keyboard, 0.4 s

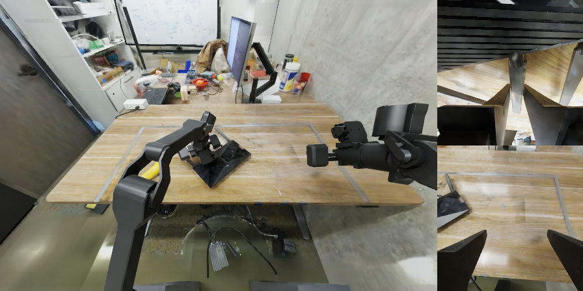R 334 347 297, -3 71 71, 100 -1 5, 86. L -105 511 448, -20 90 40, -89 1 -46, 15. Camera 539, -1 72 69, 100 1 0

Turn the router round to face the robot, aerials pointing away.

L> d38 f1 w15 k2 e23 x6
